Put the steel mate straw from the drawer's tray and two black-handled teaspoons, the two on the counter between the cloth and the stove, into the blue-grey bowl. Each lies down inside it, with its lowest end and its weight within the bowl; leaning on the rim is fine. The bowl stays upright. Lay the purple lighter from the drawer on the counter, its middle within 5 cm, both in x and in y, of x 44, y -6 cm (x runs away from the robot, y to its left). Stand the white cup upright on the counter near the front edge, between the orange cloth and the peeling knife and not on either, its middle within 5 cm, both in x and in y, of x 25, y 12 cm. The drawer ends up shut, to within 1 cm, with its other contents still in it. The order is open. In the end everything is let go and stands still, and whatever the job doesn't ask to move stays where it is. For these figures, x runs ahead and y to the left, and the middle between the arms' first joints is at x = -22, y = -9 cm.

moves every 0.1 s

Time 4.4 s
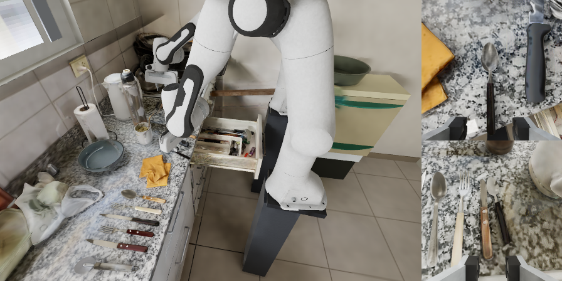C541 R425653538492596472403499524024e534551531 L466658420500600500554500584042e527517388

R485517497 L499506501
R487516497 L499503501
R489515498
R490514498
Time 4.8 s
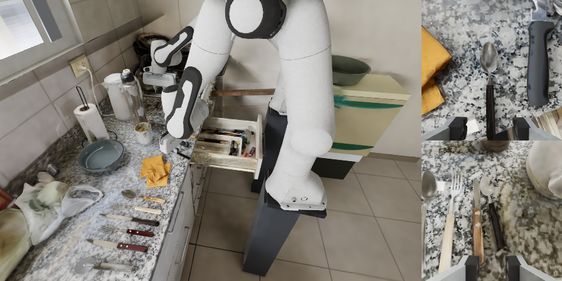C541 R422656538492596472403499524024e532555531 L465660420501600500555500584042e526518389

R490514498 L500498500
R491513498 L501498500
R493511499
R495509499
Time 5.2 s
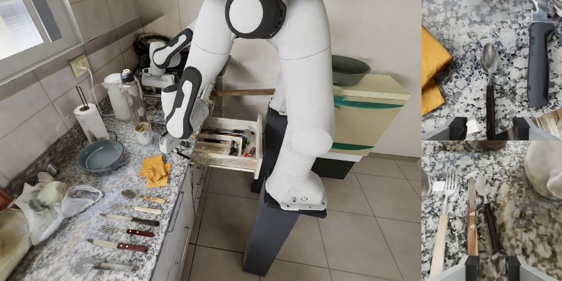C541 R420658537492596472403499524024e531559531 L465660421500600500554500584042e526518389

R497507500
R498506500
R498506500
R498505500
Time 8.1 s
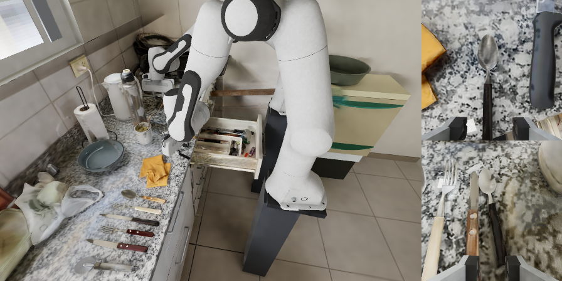C541 R421664534497596473402502520024e529564531 L467664421501600500552500585042e524520390

R488518496501496502500 L488526503
R488516496501496502500 L488522503
R487516496500496502500 L489519503
R488514497500497502500 L490517502
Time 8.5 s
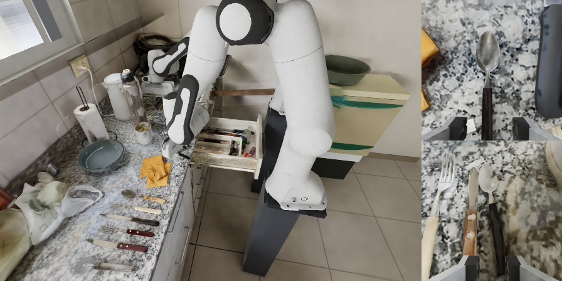C541 R420667533497596473402502518024e529566530 L466667421501600500552500586042e521523391

R488513497500498502500 L490518502
R489513498 L490519502
R490513498 L490518502
R490513498 L490517502
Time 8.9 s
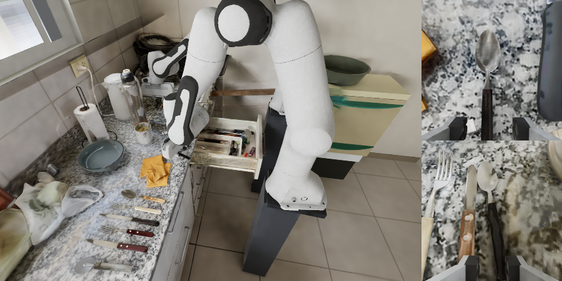C541 R420669533497596473402502517024e528568530 L466668421501600500552500586042e520523392

R490512498 L491516502
R490510498 L491515502
R490510498 L492513502
R490510499 L495511501
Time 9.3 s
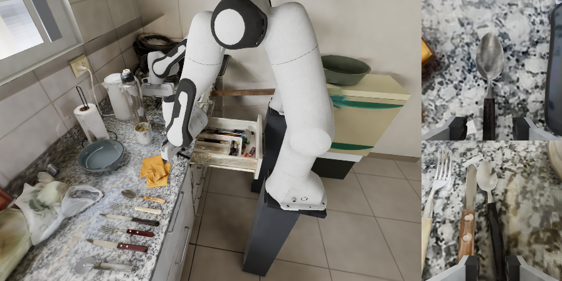C541 R420669532497596473402502517024e528569530 L464671421500600500552500586042e519525393

R490510499500498502495 L497506501500500500495
R490510499500498502495 L499502500500500500495
R491510499501498502491 L500500500500499500495
R492510499501499502493 L500500497500499500491
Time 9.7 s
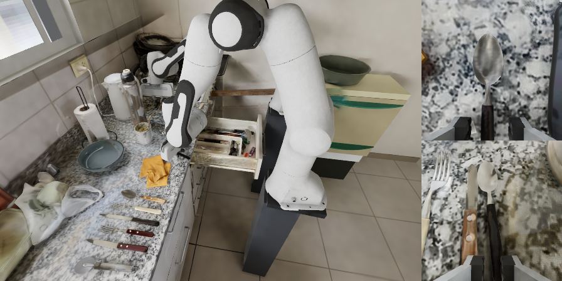C541 R419669532497596473401502516009e528570530 L464672422500600500552500585032e518527393

R494510500501499501495 L500500498500499500491
R495510501501500501496 L501498498500499500491
R497510500500500501495 L502497498500499500492
R498510501 L502497499500500500491
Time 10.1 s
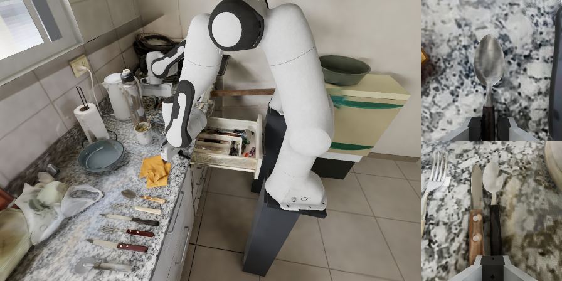C541 R418669532497596473401501516000e528571530 L463672422500600499551500586012e518527393

R498510501 L502497499500500500494
R498510501 L502497499501500500495
R498510501 L502497499501500500495
R498510501 L502497499501500500495
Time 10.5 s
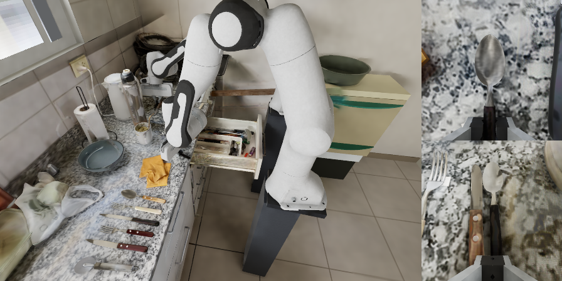C541 R418669532497596473401501516000e528571530 L463672422500600500551500586010e518527393

R498510501 L502497499500500500506
R498510501 L503497499
R498510501 L503497499
R498510501 L503497499
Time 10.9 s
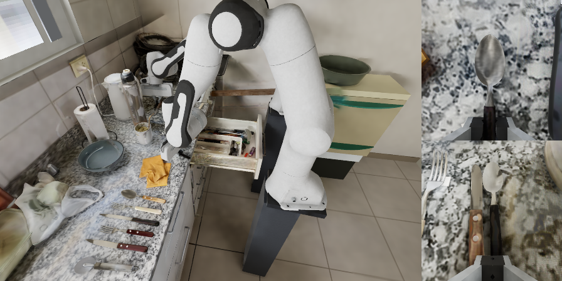C541 R418669532497596473401501516000e528571530 L463672422500600500551500586010e518527393

R498510501 L503497499
R498510501 L502497499
R498510501 L502497499
R498510501 L502497499
R498510501 L502497499
R498510501 L502497499
R498510501 L502497499
R498510501 L501497499
R498510501 L500497500
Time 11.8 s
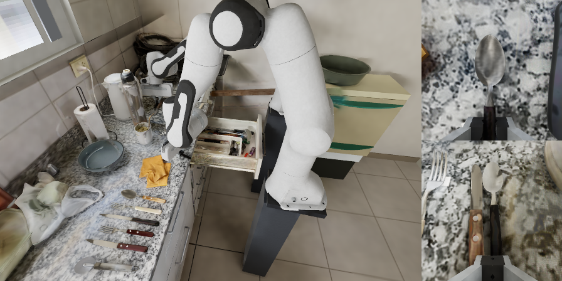C541 R418669532497596473401501516000e528571530 L464671421500600499551500586010e518526393

R498510501 L499498500
R498510501
R498510501
R498510501
R498510501
R498510501501500501511 L497486499
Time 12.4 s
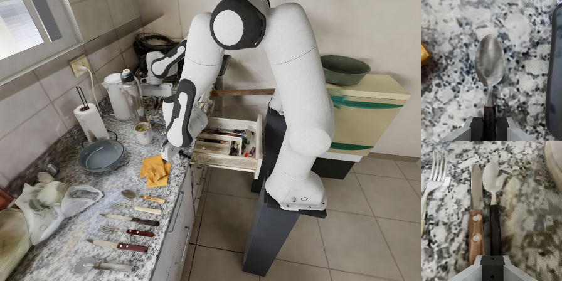C541 R418669532497596473401501516000e528571530 L464671422500600500551500586010e519525393

R498510501501500501511 L495471498
R499510501501500501510 L495469498
R499510501501500500513 L488466494
R500510501501500500513 L483468491
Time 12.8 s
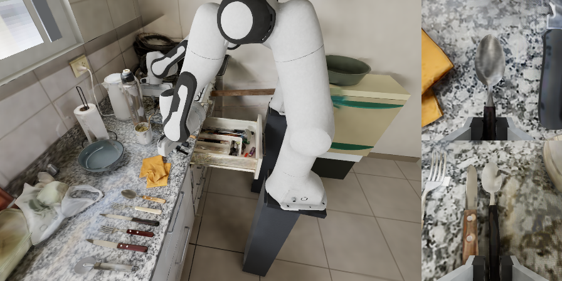C541 R417669532496596473401501516017e528571530 L461663421499600499550501586010e522522390

R500510501501500500520 L473476487
R501510501500500500512 L463483485501502499500
R501510501500500500509 L458490486
R501510501500500500513 L454495488
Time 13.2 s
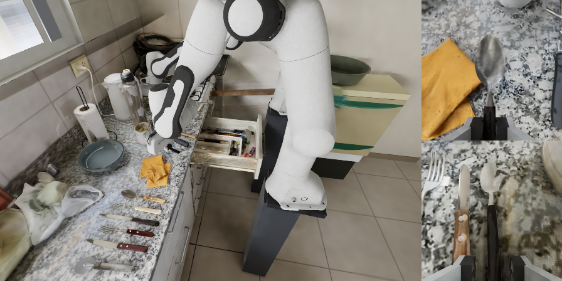C541 R417669532496596473401500516033e528572530 L452655415498600499550502587010e524519386

R501510500500500500513 L452498491501502499500
R502510500500500500509 L452502494
R502510500 L450506497
R502510500 L447509497502502499500
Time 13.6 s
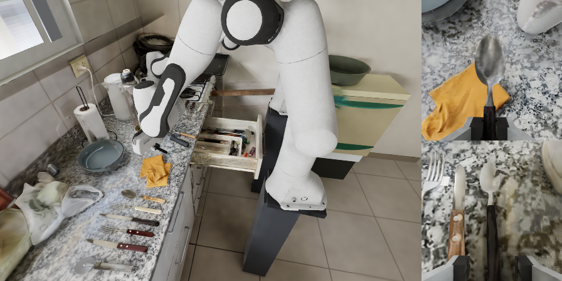C541 R417669532496596473401500516042e528572530 L440651411496600499550503587010e521521384

R502510500 L447511498502502499500
R502510500 L445511499502502498500
R502510500 L445511500502502498500
R502510500 L445511502502502498500
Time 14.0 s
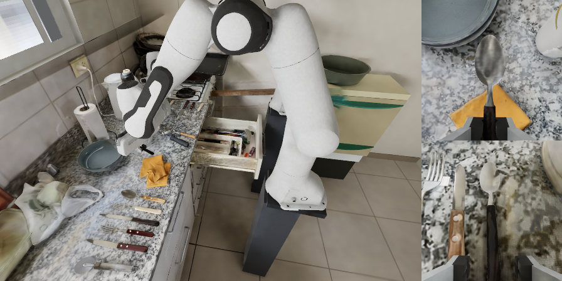C541 R417669532496596473401500516042e528572530 L426650408495600499550504587010e515526383

R502507500 L444511504502502498500
R503504500 L443512505502502498500
R503502500 L445513506503502498500
R503499500 L443513508503502499500
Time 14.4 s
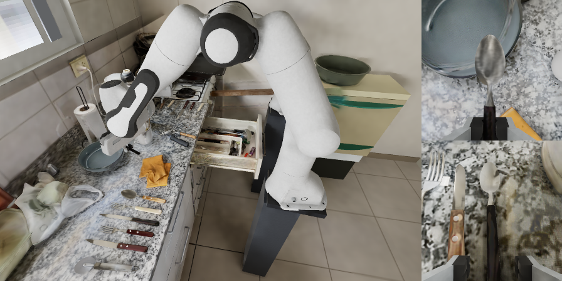C541 R417669532496596473401500516042e528572530 L412649408495600498549504587010e509532383

R503496500 L443513509503502499500
R503494500 L444513510503502499500
R503494500 L443513512503503498500
R504494500 L442514513503503498500
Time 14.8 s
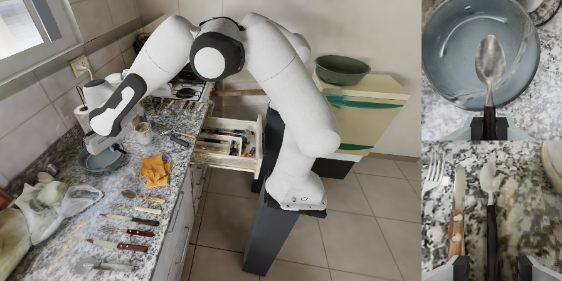C541 R417669532496596473401500516042e528572530 L398648408494600498549505587010e503541384

R504494500 L444514514503502498500
R504494500 L447518514504502499500
R504494500 L452521514504502499500
R504494500 L464523513504503499500
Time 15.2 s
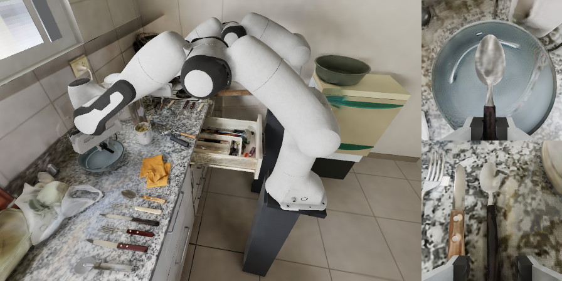C541 R417669532496596473401500516042e528572530 L386649410494600497549505587010e497553385

R504494500 L474524512504503498500
R501495499500501500495 L484530511504503498500
R499495498500501500495 L491533510504503498500
R498496498500502500495 L495533510504503498500
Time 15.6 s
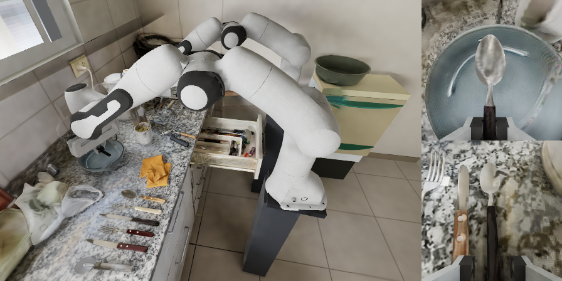C541 R417669532496596473401500516033e528572530 L382655410494600497549505587010e494561386

R498496498500502500491 L497531510504503499500
R498496499500502500491 L497527510504503499500
R498496499501502500494 L496524511504502500500
R498496499501502500507 L496519511504502500500
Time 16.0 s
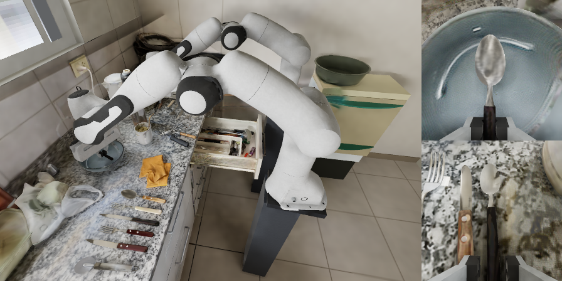C541 R417669532496596473401500516023e528572530 L383660410496600497549505587010e493565386

R498496500 L495518511504502500500
R498496500 L496518511504502500500
R498496500 L496520511504502500500
R498496500 L497521511504502500500
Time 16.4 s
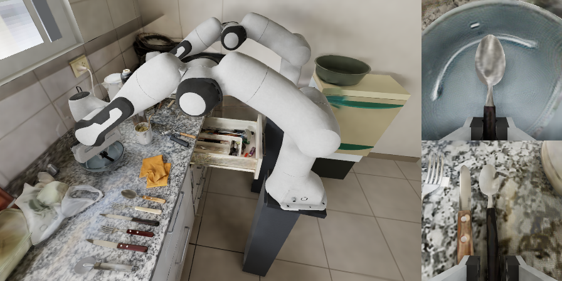C541 R417669531496596473401501517023e527572530 L383662410496600497550505587010e493566386

R498496501 L497520511504502501500
R498496502 L496518511504502501500
R498496502 L496515511504502500500
R498496502 L497513511504502500500
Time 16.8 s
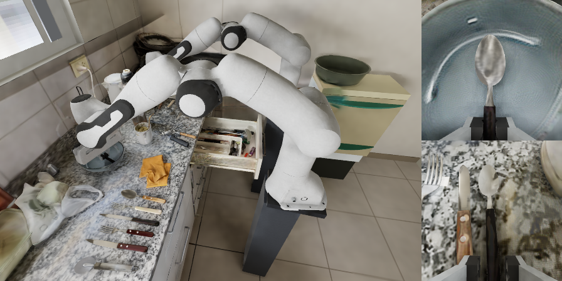C541 R416669531496596474401501517023e527572529 L383664410495600497550505587010e492567386

R499497502 L496511511504502500500
R500497501 L496511511504502500500
L496511511504502500500
L496510509503502500500
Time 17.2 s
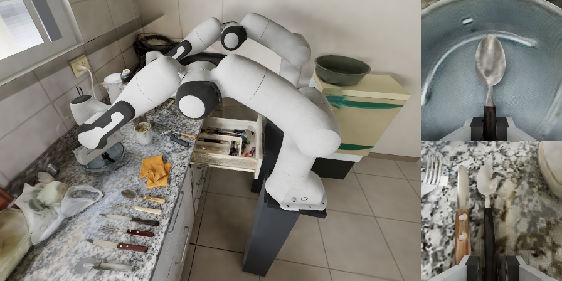C541 R416668532495596474402500517023e527572529 L383665412496600500550502587010e492568386

L496508506
L497504504
L498500502
L499497500
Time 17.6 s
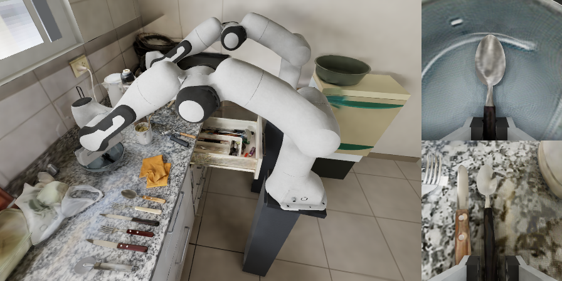C541 R416668532495596474402500517023e527572529 L382668413495600501551501586010e492571387

L500496499
L501497498
L503498498
L503499498
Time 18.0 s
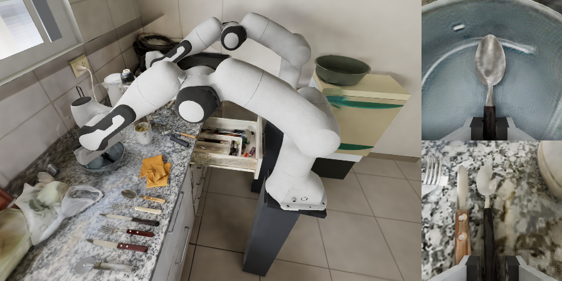C541 R416668532495596474402500517023e527572529 L381667413495600501551502586010e492572387

L503499498
L503499498
R502501499 L503499498
R502501499 L503499498
R499501500 L503499498500500500515
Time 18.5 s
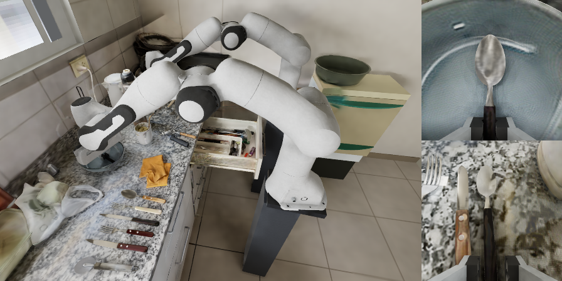C541 R416668532495596474402500517023e527572529 L381667413495600501551502586012e492571387

R496501500499501499500 L503499499500500500515
R493500501 L503483499500500500511
R491500501 L504468499
R490501501499501500500 L504455499
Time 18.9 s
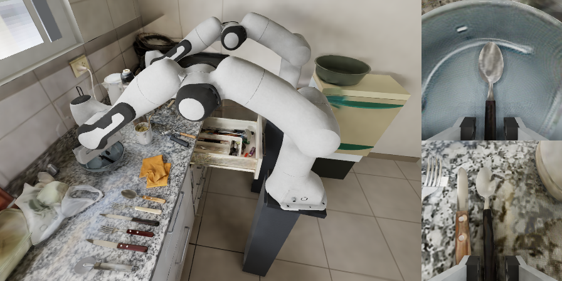C541 R416667531495596474402500518023e527572529 L381664413495600501551502586025e492569387

R490503502 L509452500
R492505502 L515453500
R493509501 L519465502500493497500
R493511501 L522476504500486496500
